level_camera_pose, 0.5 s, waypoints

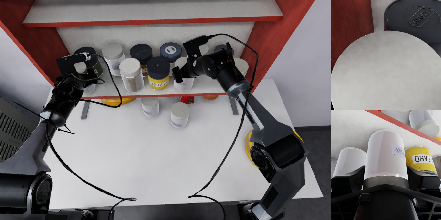R 64 535 487, -31 77 56, -88 -1 -47, 78. L -334 544 473, -26 57 78, 95 -1 32, 78. Camera 803, -1 86 51, 100 1 0
R516634372469577556412499453078 L416636368474557578595499532078

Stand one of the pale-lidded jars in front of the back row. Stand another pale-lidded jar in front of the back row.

R516633372470577556411499454087 L417635368474557578595499532087
